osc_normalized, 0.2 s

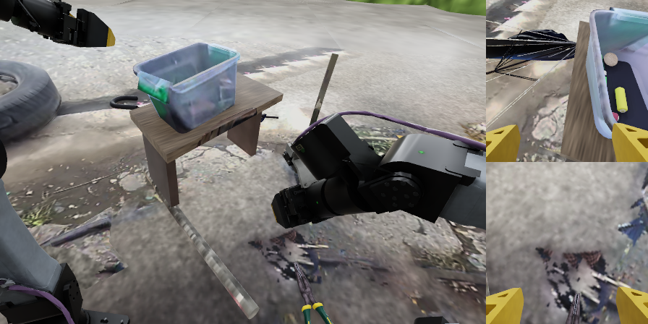R 209 -91 195, 51 27 -82, 47 -88 1, 60. L 407 343 422, 75 -44 -49, -46 -88 10, 60. Camera -101 -1 556, 76 5 -65, 10 -99 4

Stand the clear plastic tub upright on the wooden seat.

[0.000, 0.000, 0.000, 0.000, 0.000, 0.000, -0.30, -0.018, 0.031, 0.003, -0.004, -0.003, 0.005, -0.30]
